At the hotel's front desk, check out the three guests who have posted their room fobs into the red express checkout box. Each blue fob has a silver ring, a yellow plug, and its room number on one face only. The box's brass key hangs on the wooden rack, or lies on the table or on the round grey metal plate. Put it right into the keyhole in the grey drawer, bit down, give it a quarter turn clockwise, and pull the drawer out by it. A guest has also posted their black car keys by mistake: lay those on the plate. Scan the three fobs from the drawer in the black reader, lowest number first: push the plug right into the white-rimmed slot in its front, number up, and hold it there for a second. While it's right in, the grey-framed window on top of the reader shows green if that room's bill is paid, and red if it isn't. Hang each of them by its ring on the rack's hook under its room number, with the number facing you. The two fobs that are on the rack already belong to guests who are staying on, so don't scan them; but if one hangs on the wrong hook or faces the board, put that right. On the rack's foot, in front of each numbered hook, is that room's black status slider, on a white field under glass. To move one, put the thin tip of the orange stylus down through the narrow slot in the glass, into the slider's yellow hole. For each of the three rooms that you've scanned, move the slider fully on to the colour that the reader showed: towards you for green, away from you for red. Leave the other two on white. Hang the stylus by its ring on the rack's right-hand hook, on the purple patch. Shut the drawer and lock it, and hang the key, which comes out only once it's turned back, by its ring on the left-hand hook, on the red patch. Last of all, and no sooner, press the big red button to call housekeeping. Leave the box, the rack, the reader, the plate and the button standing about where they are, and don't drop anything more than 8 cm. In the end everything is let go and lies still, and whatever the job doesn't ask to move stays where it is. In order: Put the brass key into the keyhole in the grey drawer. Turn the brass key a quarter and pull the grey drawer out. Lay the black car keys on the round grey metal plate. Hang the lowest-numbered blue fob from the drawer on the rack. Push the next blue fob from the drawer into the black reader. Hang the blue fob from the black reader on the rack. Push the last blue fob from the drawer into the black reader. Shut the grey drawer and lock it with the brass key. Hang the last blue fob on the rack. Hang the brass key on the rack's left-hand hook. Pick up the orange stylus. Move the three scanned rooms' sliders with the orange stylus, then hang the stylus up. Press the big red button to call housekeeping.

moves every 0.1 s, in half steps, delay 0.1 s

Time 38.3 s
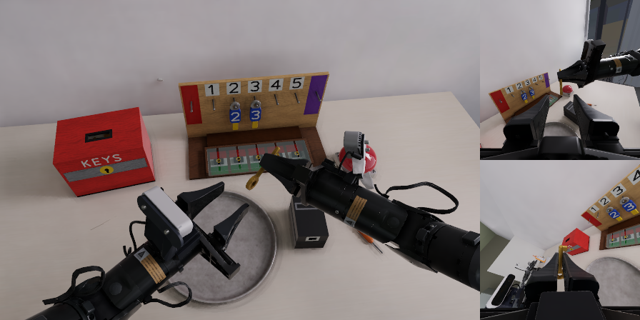C552 R512601326419504558534585541006 L501605312569508572572505430044

hold
hold
hold
L505500507498500498480
L513500511498498498480
L526500525496498496491
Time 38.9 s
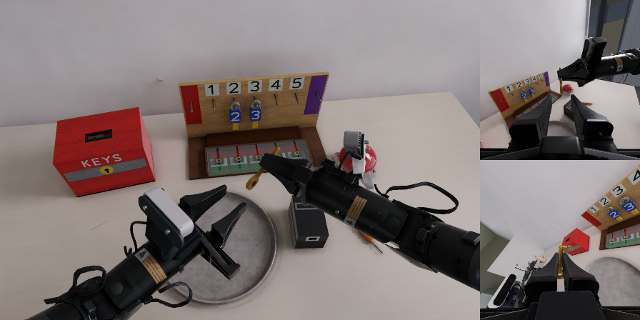C552 R512601326419504558534585541006 L501606313569509572572504431026

L536494536496496496500
L540492536
L539492534
L528492523
L521492514
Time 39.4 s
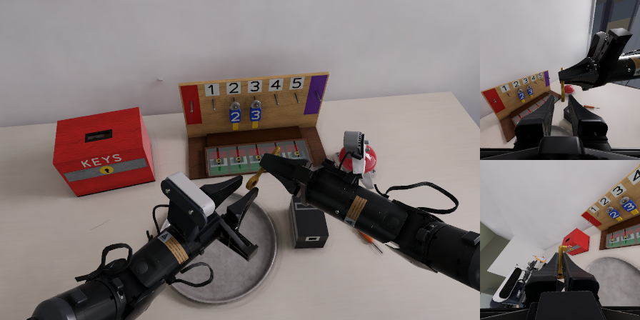C552 R512601326419504558534585541006 L507607320567510573573501432025

L513490507
L510488503
L506490501
L506490499
L506490499
L506490499
L504490500
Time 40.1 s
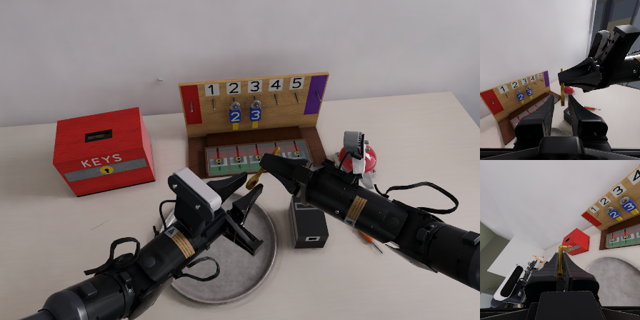C552 R512601326419504558534585541006 L508607320568510573573501432025

L504492500
L502494500
hold
hold
L500500500500500500475
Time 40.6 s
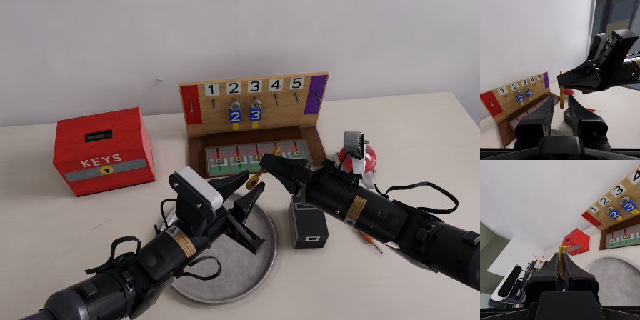C552 R512601326419504558534585541006 L509606320568509573573501432025

L500500500500500498475
L500500500500500500489
L498500500500500500495
L498500502500500500495
L500500500500500500495
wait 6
R500500500500500500520
R500500500500500500520
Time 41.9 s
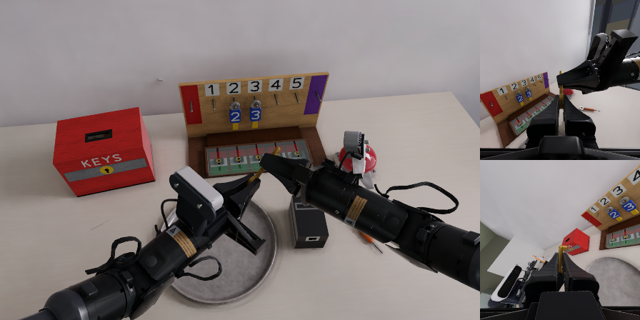C552 R512601326419504558534585541012 L509606320568509573573501432006

R500500500500500500513
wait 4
R500500498
R502500498
R515500488
R528502479
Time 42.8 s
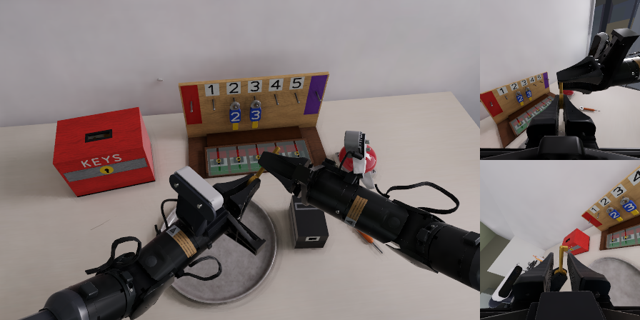C552 R513600326419503559533585541025 L509606320568509573573501432006

R546504465
R555508455
R544506460 L493504505500496500495
R530506467 L487506511498494500495
R514506479 L461524528494482501495
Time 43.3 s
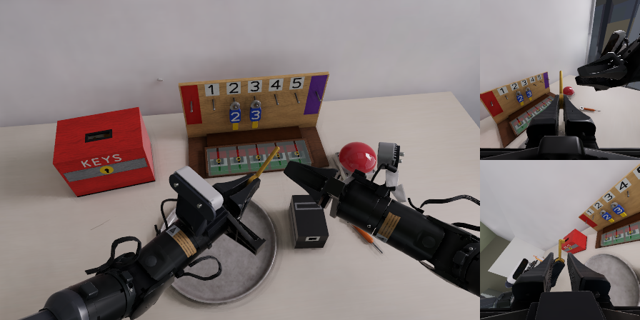C552 R523600319420504560534585541025 L509606321567509574574501432006

R505506488 L435540545488472503495
R499506494 L399562562481458506495
R499506494 L376576568475450505495
R499506494 L361588562473446507495
R498506496 L354592553471444507495
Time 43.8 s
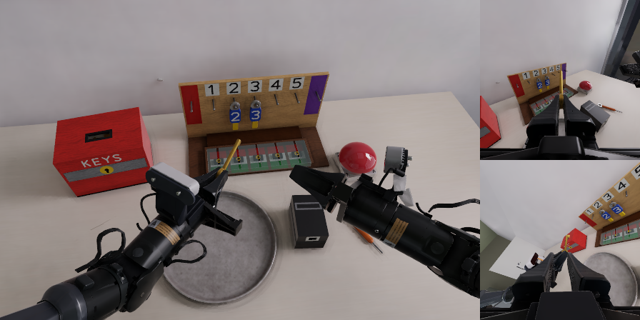C552 R524600318419504559534585541025 L490617332544520587589497455006

L349594539469444509495
L346596526467444507495
L346598508467444507495
L348600496465446506495
L353596481465448504495
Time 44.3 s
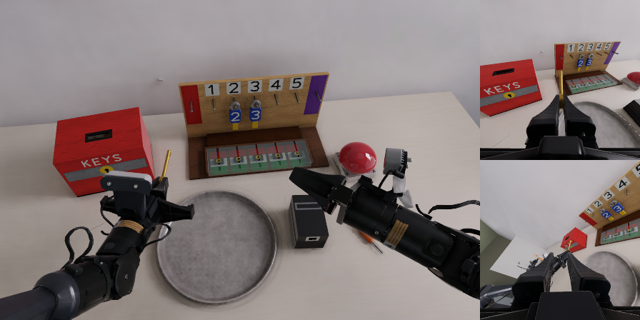C552 R523600318419504559533585541025 L459636338507541591600496495006

L360592469463450504495
L385576470470458503495
L406562474474466501495
L435540491484480500495
L455524505490490501495
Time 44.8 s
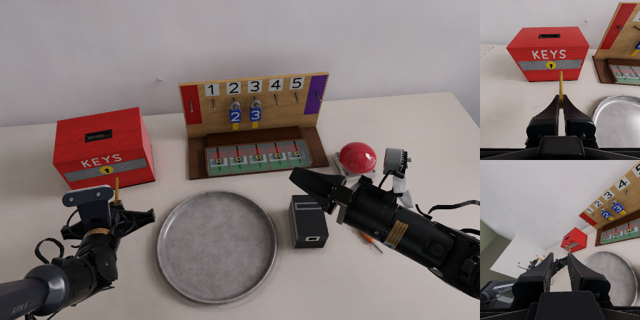C552 R523600318419504559533585541025 L435650334481558579597499524006

L475510511
L486502515
L495500512
L497500508
hold
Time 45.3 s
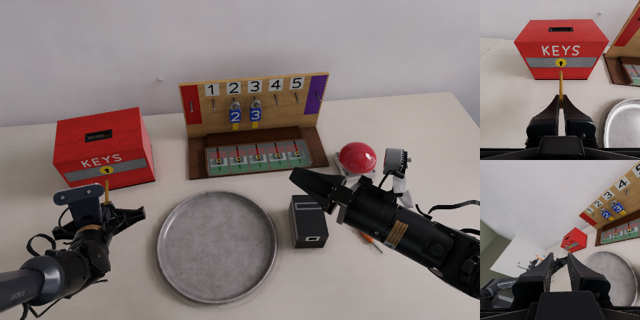C552 R523600318419504559533585541025 L432651336479560578596499527006

hold
hold
L499500510
L496500516
L494500523
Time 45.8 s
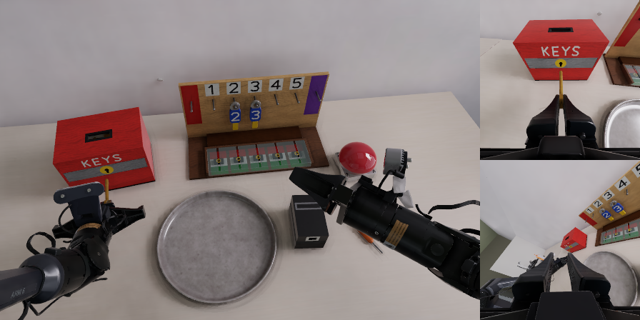C552 R523600318419504559533585541025 L432651337479560578596499526006

L493500529
L493500525
L494500519
L497500510
L497500506
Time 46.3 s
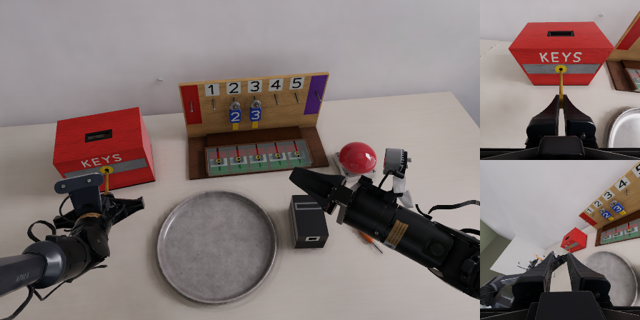C552 R523600318419504559533585541025 L430651342479560578596499526006

L500500502
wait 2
L500500502
L500500504
L497500506
L497500506
